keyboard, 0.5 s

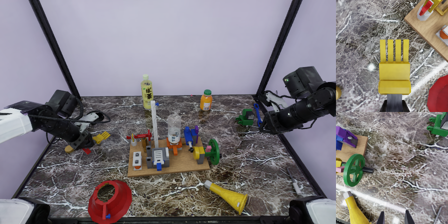R 324 430 409, -21 88 42, 96 10 28, 22. L -304 516 423, 24 91 33, 78 2 -63, 16. Camera 653, -1 65 76, 100 1 0

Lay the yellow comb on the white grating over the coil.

R> x1 L> d61 r1 e14 x16
